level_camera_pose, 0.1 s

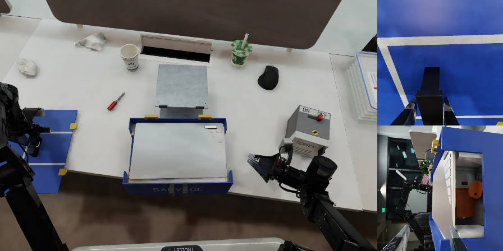R 218 703 284, -87 12 48, 13 99 0, 40. L -511 811 372, 0 98 -19, 100 1 2, 30. Camera 850, 3 87 49, 100 -4 0
R555676321413512548513599500040 L372703343500598481600501502030

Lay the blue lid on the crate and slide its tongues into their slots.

R555676321413512548514599500040 L373704343500598479600500502000
